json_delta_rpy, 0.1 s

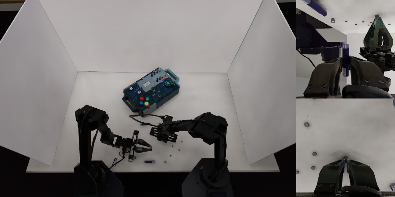R 214 -71 20, 0 0 -100, 36 93 0, 2. L 144 10 106, -17 -95 -25, 98 -18 0, 12. Camera -127 5 1078, 51 0 -86, -3 -100 -2

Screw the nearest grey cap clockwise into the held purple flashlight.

{"right": {"position": {"x": -0.2, "y": -0.2, "z": 14.1}, "rotation": {"roll": -0.2, "pitch": 0.1, "yaw": 1.8}, "grip": 0.00}, "left": {"grip": 0.00}}
